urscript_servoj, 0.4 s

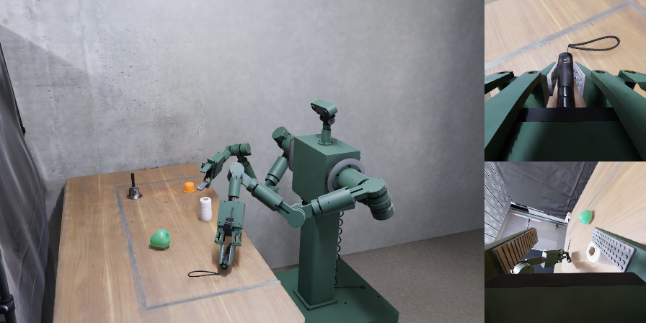R joints 140 -113 78 101 23 -74 -120, 639 -65 175, 66 74 -10, 13 -25 -96, 85. L joints -153 -113 116 -59 29 120 -74, 674 379 46, 32 53 -78, 85 -52 0, 26. Torso joints 0. Base. Camera 1090 1632 906, -34 -88 -34, -93 36 0
servoj([2.4375, -1.9734, 1.3578, 1.7608, 0.4030, -1.2890, -2.0944]) # right
rq_move(0) # right
servoj([-2.6779, -1.9685, 2.0194, -1.0218, 0.5097, 2.0949, -1.2989]) # left
rq_move(177) # left
set_torso([0.000])
set_base([0.000, 0.000, 0.0000])

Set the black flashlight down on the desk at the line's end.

servoj([-2.5927, -1.9915, 2.0966, -1.2030, 0.5079, 1.9613, -1.4513]) # left
rq_move(220) # left
set_base([0.000, 0.000, 0.0003])
